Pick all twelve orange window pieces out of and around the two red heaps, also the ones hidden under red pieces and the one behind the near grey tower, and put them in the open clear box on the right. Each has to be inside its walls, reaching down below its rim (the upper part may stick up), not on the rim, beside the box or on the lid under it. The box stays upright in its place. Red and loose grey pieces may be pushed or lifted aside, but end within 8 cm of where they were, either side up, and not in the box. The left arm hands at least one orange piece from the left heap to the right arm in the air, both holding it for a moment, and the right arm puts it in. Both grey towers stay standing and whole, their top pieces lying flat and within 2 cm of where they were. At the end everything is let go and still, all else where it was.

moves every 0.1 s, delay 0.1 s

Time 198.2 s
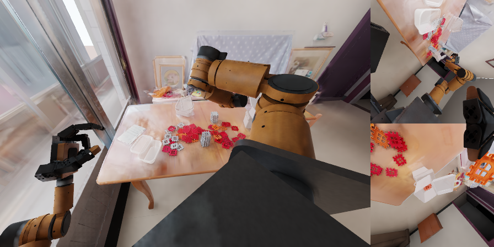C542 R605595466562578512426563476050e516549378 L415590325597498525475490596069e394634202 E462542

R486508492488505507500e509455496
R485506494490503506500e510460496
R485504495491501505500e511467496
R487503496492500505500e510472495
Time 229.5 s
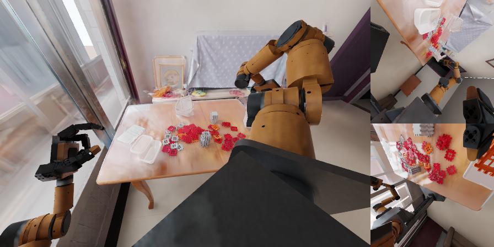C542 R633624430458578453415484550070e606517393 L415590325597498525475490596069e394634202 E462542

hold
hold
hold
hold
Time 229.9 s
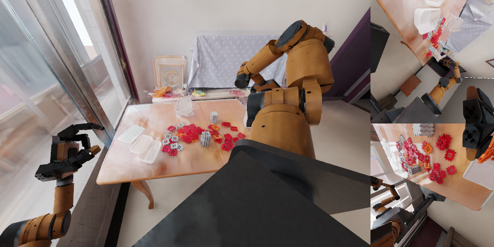C542 R633624430458578453415484550070e606517393 L415590325597498525475490596069e394634202 E462542

R500497500
R500494500
R500490500
R500487500
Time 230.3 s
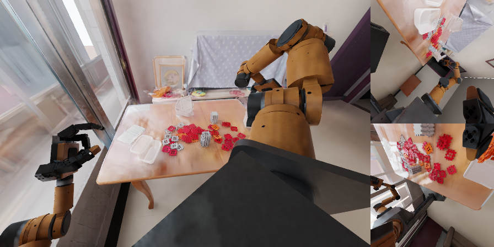C542 R633621429458578453415484550070e606516392 L415590325597498525475490596069e394634202 E462542

R500486501
R500486501
R500486500
R500486500
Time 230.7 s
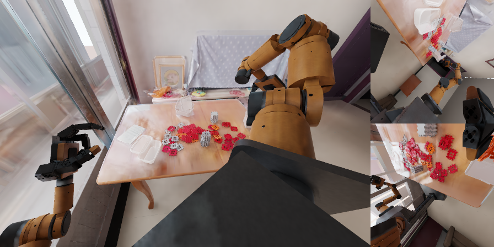C542 R633615429458578453415484550069e605512390 L415590325597498525475490596069e394634202 E462542

R500486501
R500487501
R500493500
hold
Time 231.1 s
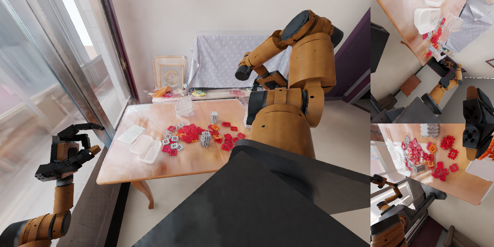C542 R633611429458578453415484550069e604510388 L415590325597498525475490596069e394634202 E462542

hold
hold
R499499502e498500501
R496494506502499498500e492496500
R491487510504499495500e484491500
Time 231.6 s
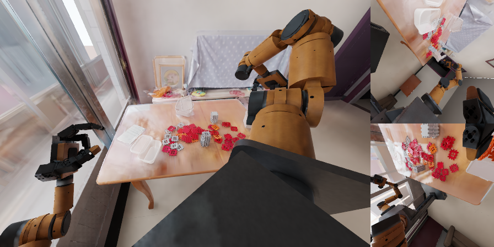C542 R633610431459579454415484550069e601509388 L415590325597498525475490596069e394634202 E462542

R486481514506498493500e475488500
R479479518507496492500e467487499
R471480520507494491500e459488500
R462483520508492490500e451491501
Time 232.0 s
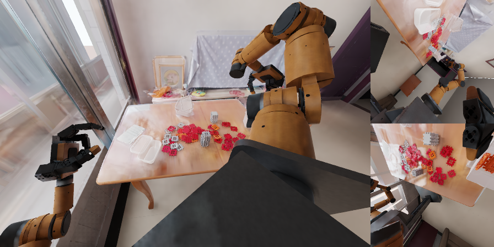C542 R623601438471587461411490544069e588505388 L415590325597498525475490596069e394634202 E462542

R453489518507490489500e444495501
R444499515506489489500e438503503
R438513509504488490500e435511503
R435526501501486491500e434520502
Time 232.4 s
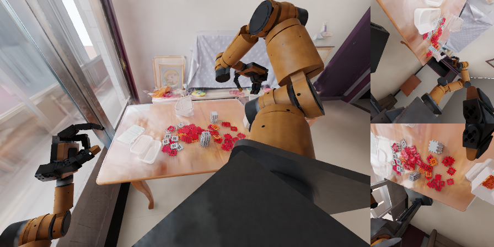C542 R599601445490594468404500528069e563506389 L415590325597498525475490596069e394634202 E462542

R435540491499485491500e435528501
R438552479497486492500e438536500
R445562467494487494500e443542498
R454568457492488495500e449546496
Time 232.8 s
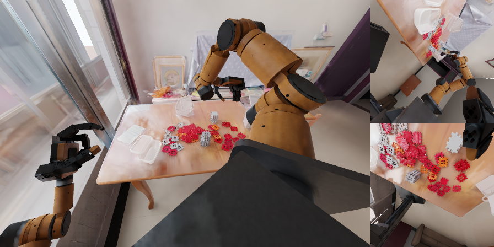C542 R572622438507593464401510508069e538520389 L415590325597498525474490596069e394634202 E462542

R464569448490489495500e456548494
R474565442490491496500e464548493
R483559441490493497500e472544492
R490550444490495498500e478540492
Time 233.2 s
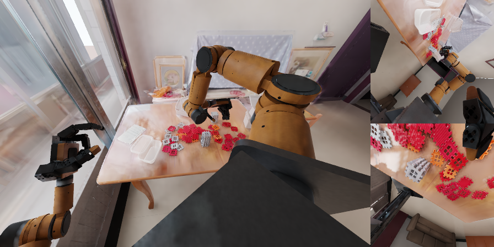C542 R560650414517587453401515493069e522538387 L415590325597498525475490596069e394634202 E462542

R495539451491496498500e484533493
R498528463493498499500e490524495
R500516478497499499500e495514497
R500505492e498506499
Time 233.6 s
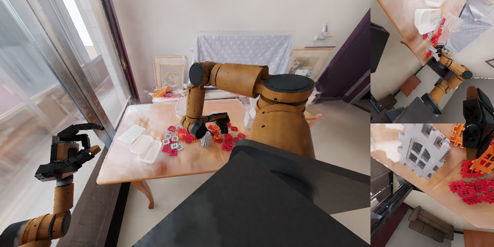C542 R558662399520582447402516488069e516549384 L415590325597498525475490596069e394634202 E462542

R500501498
hold
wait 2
R502503499498500503500
R503506498496501505500
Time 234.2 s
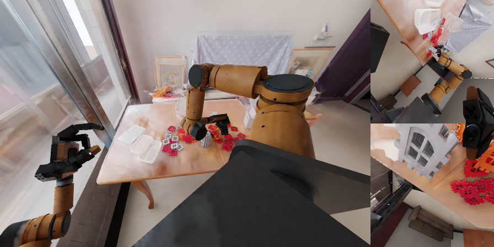C542 R558663398519582445402514487069e516550385 L415590325597498525475490596069e394634202 E462542

R502505498497501503500
R501504499
R501504500
R500503500
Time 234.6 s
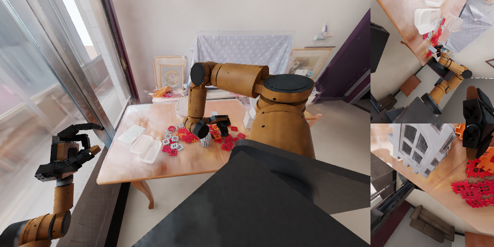C542 R559665398516581443401511488069e518550386 L415590325597498525475490596069e394634202 E462542

R500502499500500500494
R500502499500500500494
hold
hold
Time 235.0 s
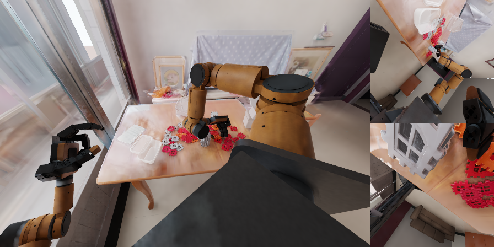C542 R559666397516581443401511488063e517550386 L415590325597498525475490596069e394634202 E462542

R500501500500500500486
R500501500500500500486
hold
hold
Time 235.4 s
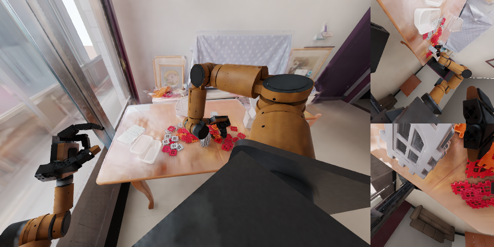C542 R559666397516581443401511488049e517551386 L415590325597498525475490596069e394634202 E462542

hold
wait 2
R499498500
R499497500
R501493504
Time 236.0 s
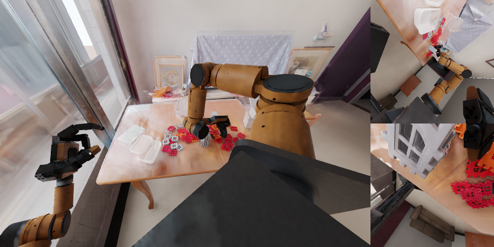C542 R559665397516581443401511487049e518550387 L415590325597498525475490596069e394634202 E462542

R502490508
R502489509
R502489509
R502490509
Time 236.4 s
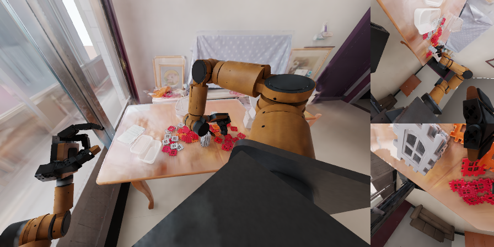C542 R560661401516580443401511487049e520546388 L415590325597498525475490596069e394634202 E462542

R502490508
R502490508
R502490509
R502489509
